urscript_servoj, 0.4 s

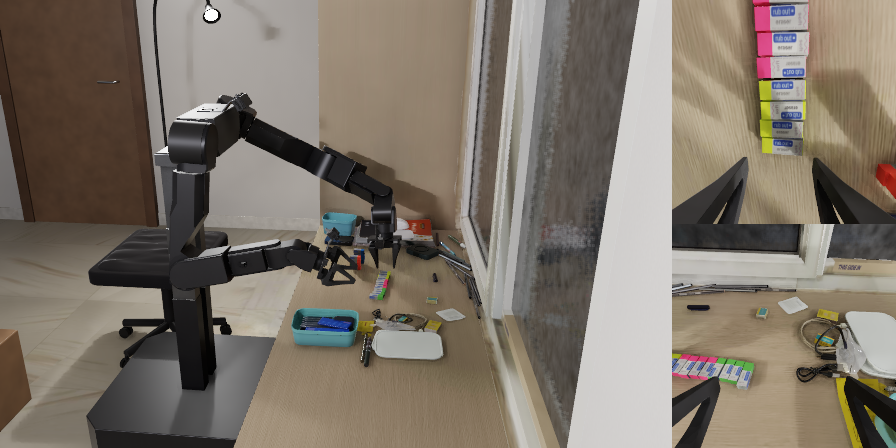R joints 4 6 -1 -106 -4 0 32, 446 -236 105, 94 -1 -34, 0 -100 3, 99. L joints 63 -4 -76 40 32 -56 -46, 538 -3 32, 7 -18 -98, -99 14 -10, 50. Camera 545 -1772 813, -9 94 -34, 100 9 0
servoj([0.0616, 0.1013, -0.0149, -1.8475, -0.0754, 0.0060, 0.5572]) # right
rq_move(3) # right
servoj([1.1020, -0.0780, -1.3309, 0.6925, 0.5531, -0.9834, -0.7944]) # left
rq_move(127) # left

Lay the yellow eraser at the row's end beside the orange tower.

servoj([0.0623, 0.1046, -0.0181, -1.8443, -0.0795, 0.0078, 0.5534]) # right
servoj([1.1044, -0.0674, -1.3300, 0.6944, 0.5536, -0.9818, -0.7990]) # left
rq_move(129) # left
